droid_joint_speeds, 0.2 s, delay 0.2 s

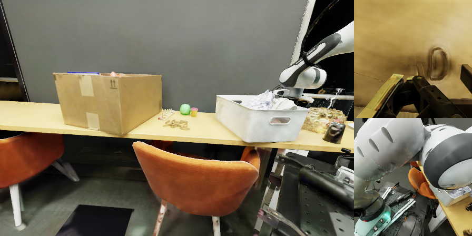R joints -63 57 9 -78 -8 133 -113, 407 -597 22, 0 3 -100, -87 50 1, 53. Camera 348 417 292, 63 -71 -31, -74 -68 5

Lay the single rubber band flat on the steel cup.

[0.00, 0.04, 0.00, 0.05, 0.01, -0.03, 0.01, 0.40]
